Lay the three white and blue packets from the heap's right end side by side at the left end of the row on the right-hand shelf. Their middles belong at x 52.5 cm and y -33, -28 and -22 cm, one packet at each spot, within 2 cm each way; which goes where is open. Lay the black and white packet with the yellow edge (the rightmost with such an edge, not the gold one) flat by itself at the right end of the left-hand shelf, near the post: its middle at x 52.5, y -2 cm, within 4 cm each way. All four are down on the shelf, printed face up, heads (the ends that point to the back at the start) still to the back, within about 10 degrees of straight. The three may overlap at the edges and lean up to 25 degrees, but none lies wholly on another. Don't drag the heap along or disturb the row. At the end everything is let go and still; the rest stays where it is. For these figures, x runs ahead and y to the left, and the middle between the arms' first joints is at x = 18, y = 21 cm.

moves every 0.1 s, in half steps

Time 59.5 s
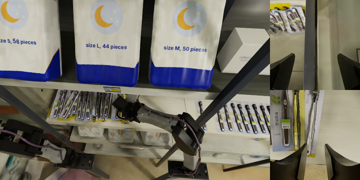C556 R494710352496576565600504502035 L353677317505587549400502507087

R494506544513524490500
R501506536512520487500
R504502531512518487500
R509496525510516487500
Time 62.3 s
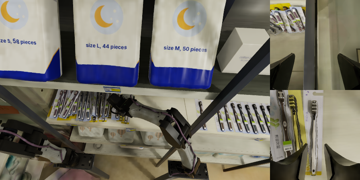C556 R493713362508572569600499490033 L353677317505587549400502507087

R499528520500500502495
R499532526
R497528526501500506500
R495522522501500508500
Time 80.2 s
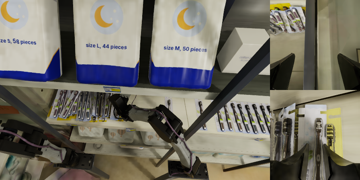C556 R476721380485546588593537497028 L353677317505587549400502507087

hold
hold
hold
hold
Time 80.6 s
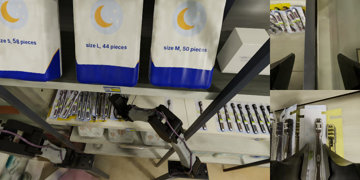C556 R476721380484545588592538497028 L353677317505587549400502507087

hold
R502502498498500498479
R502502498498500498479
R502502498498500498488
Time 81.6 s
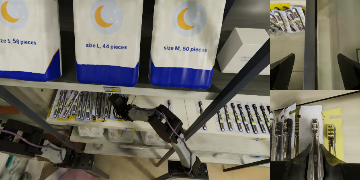C556 R476720380485546587593537497016 L353677317505587549400502507087

R504414482
R502414484
R499420492505500507490
R500434500505502507490
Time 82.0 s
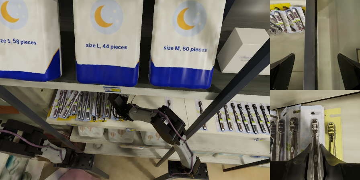C556 R476716378485548586594535497016 L353677317505587549400502507087

R502446502505502507490
R502448502505502507490
R501446504505502507490
R499450504505502507490
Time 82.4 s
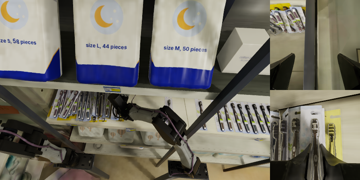C556 R476713378484547587593535498016 L353677317505587549400502507087

R499462504503502504490
R499480504
R501496504
R502504502
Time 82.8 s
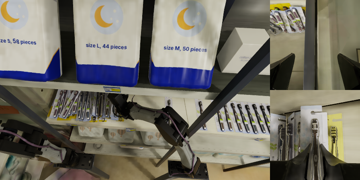C556 R476709378484546587593537498016 L353677317505587549400502507087

R502502502
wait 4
R500504502
R500504500
R500504500
R500506500
R500506500
R500506500
R500506500
R500504500
R500504500
R508500483499490492490
R517494466496482481490
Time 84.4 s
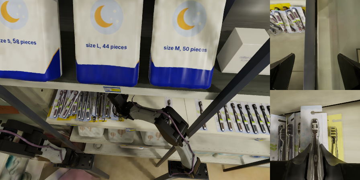C556 R476709378484546587593537497016 L353677317505587549400502507087

R532486442496470471490
R542474425494462467490
R531472432495464473490
R530476429494464473490
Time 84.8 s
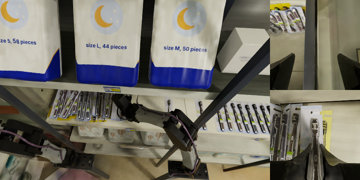C556 R483704371480548585596525508016 L353677317505587549400502507087

R537490422492462471490
R546502415488462466490
R552498412490462468490
R554492414490462470490
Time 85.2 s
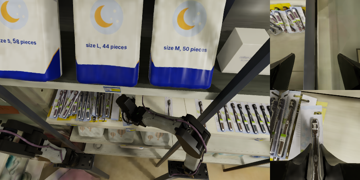C556 R490701361476553581597514520016 L353677317505587549400502507087

R560494411490460468490
R543502431491466475490
R545504431491466475490
R552510426490466472490
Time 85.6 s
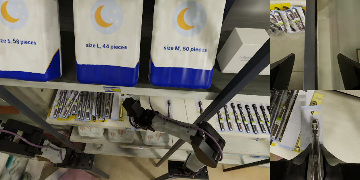C556 R496697354472556578595507530016 L353677317505587549400502507087

R564508416490462470490
R550504428491468475490
R551504432491466475490
R558510431490464472490
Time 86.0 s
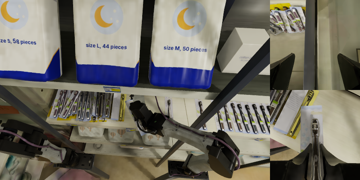C556 R506693345468560574591498541016 L353677317505587549400502507087

R573514421488462470490
R561512433489468474490
R563510436489466474490
R569516437488466472490
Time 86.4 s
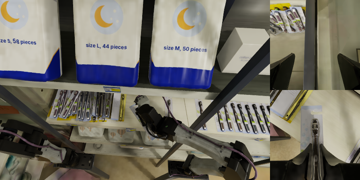C556 R513690338465562570586492551016 L353677317505587549400502507087

R582518430486464468490
R570518443487470474490
R570518443488468472490
R575522439486466470490
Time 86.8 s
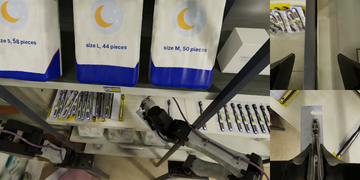C556 R524686331463567564577484561016 L353677317505587549400502507087

R585520435484462468490
R570520443485468474490
R570520441486466472490
R571520437486464470490
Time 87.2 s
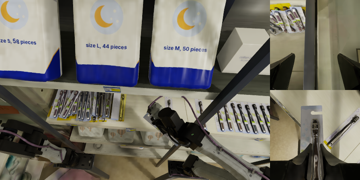C556 R535684325463572559568478569016 L353677317505587549400502507087

R582516432486462470490
R562514444487468476490
R562512442487466474490
R562510440486462472490
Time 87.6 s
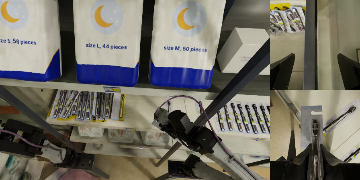C556 R546684319467578553558472577016 L353677317505587549400502507087

R573500437488460472490
R577496436490458472490
R578500432488456468490
R565508434486458470490
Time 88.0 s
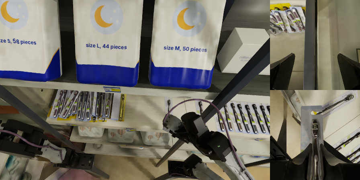C556 R559681313472582550545465582016 L353677317505587549400502507087

R567510436484458466490
R569512439485458464490
R558512445486462470490
R560514445484464468490
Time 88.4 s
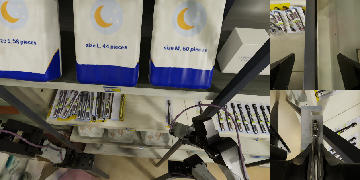C556 R571681308483588545531461587016 L353677317505587549400502507087

R561516448483466463490
R548516454484470470490
R554518455482480469490
R564520456482492469490
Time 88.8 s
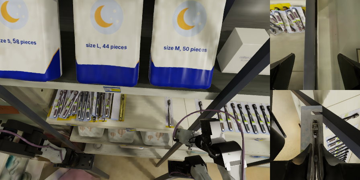C556 R581682303495592540521462590016 L353677317505587549400502507087

R560522460484498472490
R560522460483508476490
R560526460480516481490
R564526456483530488490
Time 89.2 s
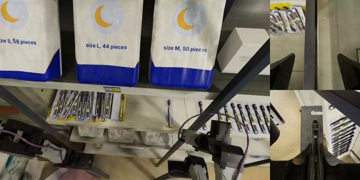C556 R591682300511592538527461588016 L353677317505587549400502507087

R560524460487532492490
R549524468494528499490
R543524481501526504490
R543526492509526509490
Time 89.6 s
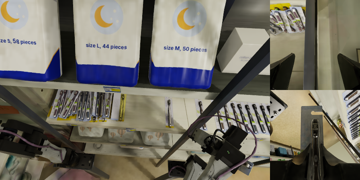C556 R603683289528592527554462575016 L353677317505587549400502507087

R544526502516522514490
R553530513524520517490
R560534522530518516490
R563536545540512517490
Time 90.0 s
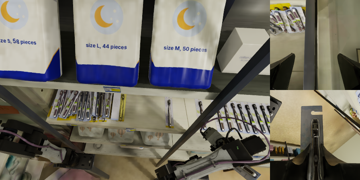C556 R613685286529592527572461558016 L353677317505587549400502507087

R567536561548510516490
R564532581554506517490
R558530592556506518490
R541522584549504515490
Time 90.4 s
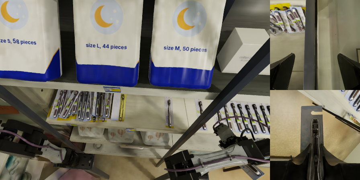C556 R623690292525589539578458546016 L353677317505587549400502507087

R531518589549506515490
R525520598548504516490
R521520604548504518490
R516522607546504520490
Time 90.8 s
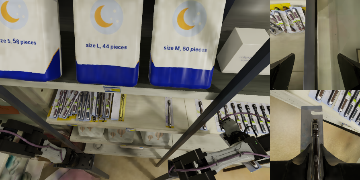C556 R630693304522581554583455534016 L353677317505587549400502507087

R514518609545506522490
R511516612545506522490
R505512587538504519490
R499514587536504521490
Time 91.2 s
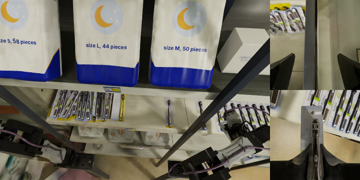C556 R634696317520574565587456523016 L353677317505587549400502507087

R496514592538502521490
R492520606539502525490
R489518585533500523490
R489514585533502523490
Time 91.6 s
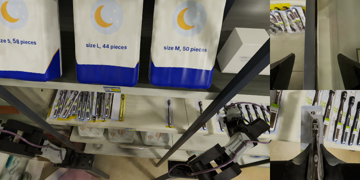C556 R635698328517567572591461514016 L353677317505587549400502507087

R486512591535502525490
R480520602536502529490
R476524606536502533490
R476522606538506533490
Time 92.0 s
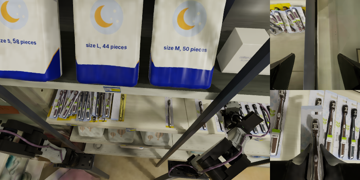C556 R634702342514559579596471505016 L353677317505587549400502507087

R477516594536504531490
R472520589534508535490
R470526587529510538490
R473520567524506531490
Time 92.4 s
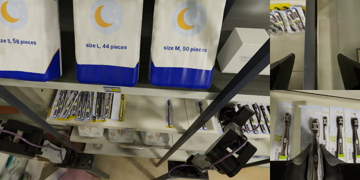C556 R631707355510551585599487497015 L353677317505587549400502507087

R475532553512508530490
R478538542505510527490
R479536534501506522490
R484536526502502514490
